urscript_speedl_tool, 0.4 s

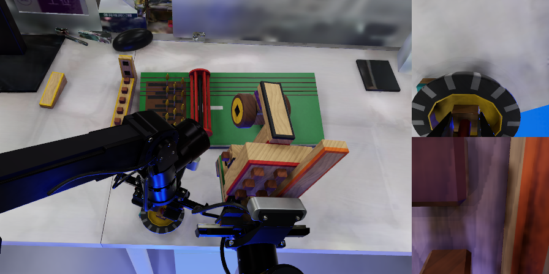R 88 508 267, -7 -8 99, 97 21 8, 31. L -54 653 280, 0 100 0, 92 0 -38, 19. Camera 701, 4 82 57, 100 -4 0

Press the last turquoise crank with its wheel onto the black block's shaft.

speedl(in_tool([0.000, 0.000, 0.000, 0.00, 0.00, 0.00]), a=5) # right
rq_move(255) # right
speedl(in_tool([0.018, -0.004, -0.092, -0.16, 0.00, -0.13]), a=5) # left
rq_move(255) # left
